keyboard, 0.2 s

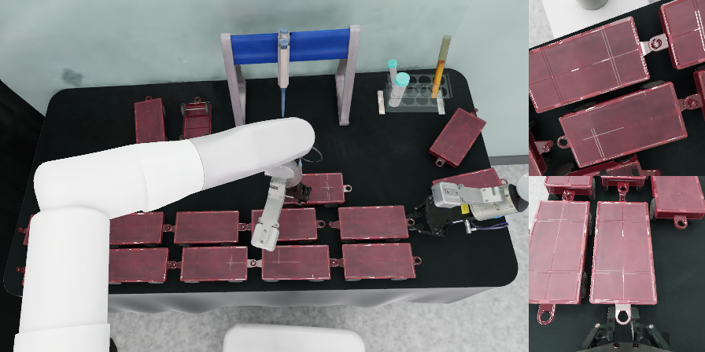R 281 849 245, -70 71 0, -1 -1 100, 18. L 6 811 295, 6 100 0, -96 6 29, 31. Camera 886, -6 92 40, 100 7 0

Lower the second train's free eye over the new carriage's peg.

R> x18 L> d6 s3 k1 q8
